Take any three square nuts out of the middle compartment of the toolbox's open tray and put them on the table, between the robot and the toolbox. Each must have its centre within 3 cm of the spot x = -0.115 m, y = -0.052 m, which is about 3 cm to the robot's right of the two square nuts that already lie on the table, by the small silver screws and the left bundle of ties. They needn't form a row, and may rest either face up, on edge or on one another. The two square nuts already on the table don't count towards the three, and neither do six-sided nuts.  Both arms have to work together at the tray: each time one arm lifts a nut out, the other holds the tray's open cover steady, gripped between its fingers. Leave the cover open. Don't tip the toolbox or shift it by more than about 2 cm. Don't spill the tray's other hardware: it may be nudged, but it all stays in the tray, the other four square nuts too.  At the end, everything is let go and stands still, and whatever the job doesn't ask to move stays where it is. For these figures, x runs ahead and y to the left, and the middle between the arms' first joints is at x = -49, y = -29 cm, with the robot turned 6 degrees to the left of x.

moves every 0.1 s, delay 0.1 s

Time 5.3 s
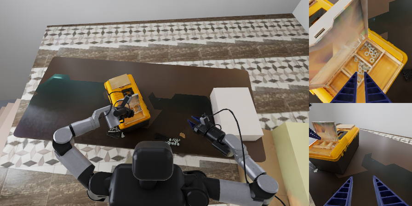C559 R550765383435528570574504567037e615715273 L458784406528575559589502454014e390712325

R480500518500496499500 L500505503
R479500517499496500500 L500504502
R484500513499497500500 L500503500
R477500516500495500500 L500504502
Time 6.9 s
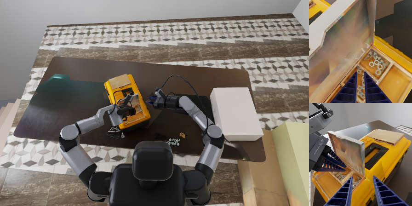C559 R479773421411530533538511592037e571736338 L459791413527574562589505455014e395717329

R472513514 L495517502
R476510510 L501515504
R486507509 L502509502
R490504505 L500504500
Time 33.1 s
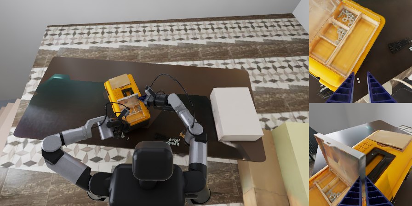C559 R467778426411530534539512592008e552739342 L455787389535578551582500443024e382708315

L490506539502496499500
L493506526
L494505518501498499500
L497504508
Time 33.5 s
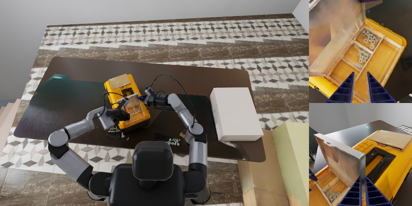C559 R467778426411531534539512592008e552739342 L453787402535576555584500446024e386710320

L498504501
L499504499
L499504499
L499503499
L499503499
L499503499
L499503499
L499503499
L499503499
L499503499
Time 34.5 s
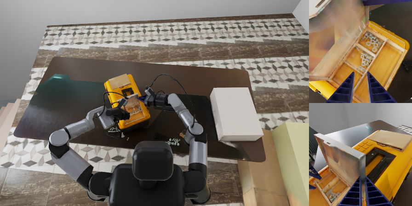C559 R467778426411531534539512592008e552739342 L452788402535576555585500447024e386711320

L499502499
hold
hold
hold
L504503505497503502486
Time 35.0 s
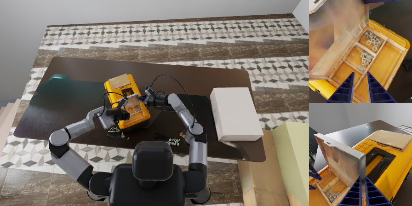C559 R467778426411531534539512592008e552739342 L452788402535576555585500447024e387711322

L508506511494505504486
L509505516494505505491
L509504517494505504500
L507506513497502502500
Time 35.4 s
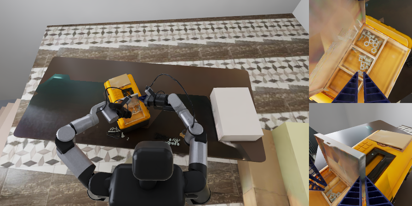C559 R467778426411531534539512592008e552739342 L455793406533584543580500440010e393713327

L505507510
L504510506
L503513504
L501507502
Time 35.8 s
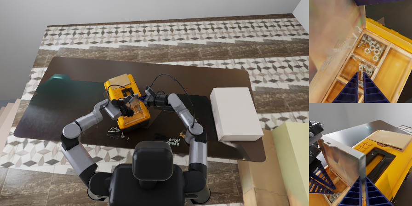C559 R467778426411531534539512592008e552739342 L458797409533584544580500440010e397715331

L500502500
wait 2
L500501501
L501501502
L501502502
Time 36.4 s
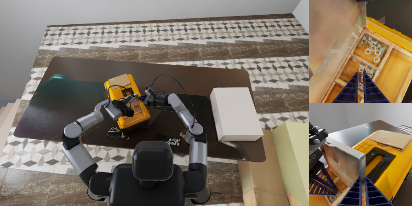C559 R467778426411531534539512592008e552739342 L458797409533584544580500440010e397716331

L502503501
L502503501
L501503501
L500503500
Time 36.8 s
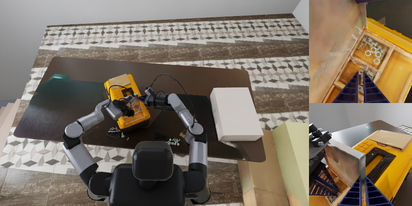C559 R467778426411531534539512592008e552739342 L458798410533584544580500440010e398716332

L500503499
L500504498
L500504498
L500505497
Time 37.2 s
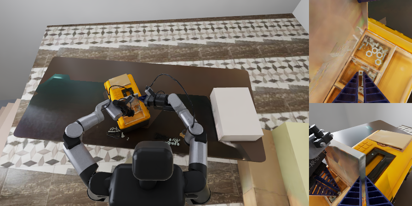C559 R467778426411531534539512592008e552739342 L458799410533583545580500440010e398717332

L500500500
L500500500500500500500
hold
hold
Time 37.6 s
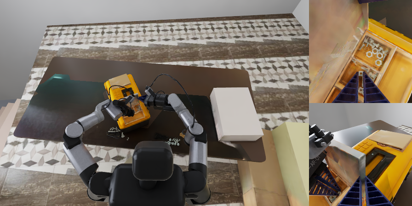C559 R467778426411531534539512592008e552739342 L458798411533583545580501440010e398717332

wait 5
L500502499
hold
hold
hold
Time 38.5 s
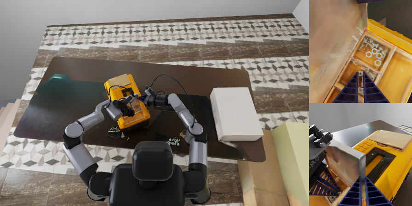C559 R467778426411531534539512592008e552739342 L458798411533583545580501440010e398717332

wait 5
L499501499500500500495
L499501499500500500495
L499502500500500500495
L499501500499500500495
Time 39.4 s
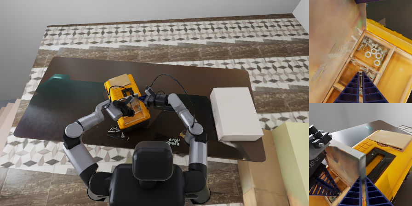C559 R467778426411531534539512592008e552739342 L459798410534583545580500440007e398717332

L499501500499500501495
L499501499500500501504
hold
hold
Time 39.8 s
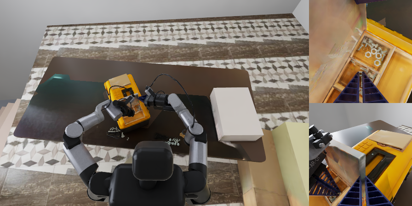C559 R467778426411531534539512592008e552739342 L459798410533583545580501440007e398717332

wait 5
L500499500
L500497500
L502491499
L504484497
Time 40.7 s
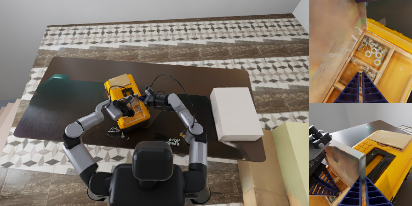C559 R467778426411531534539512592008e552739342 L458798410533583545580501440007e398716332

L505476496
L504470496
L504475483
L504481469503500498500
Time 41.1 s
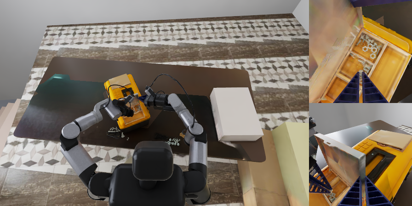C559 R467778426411531534539512592008e552739342 L457791405532584544581501441007e394711327

L502486452503500498500
L500487442
L498497440503501498500
L496506442504500497500
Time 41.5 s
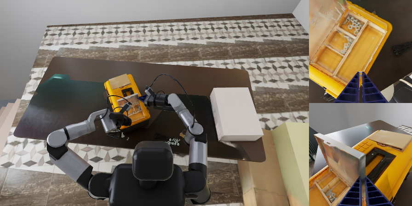C559 R467778426411531534539512592008e552739342 L455787384533581549582501443007e384708316

L493531456507496495500
L491548475512493493500
L488563483512491493500e488549493
L488572486513490491500e491564494
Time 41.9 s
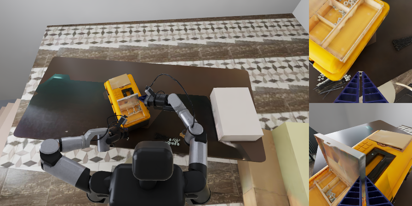C559 R467778426411531534539512592008e552739342 L449801374532573560586503450007e377715308

L489578487514489490500e495577491
L487581490516488490500e499587484
L488578490514490491500e505585480
L489574490512491492500e510578478
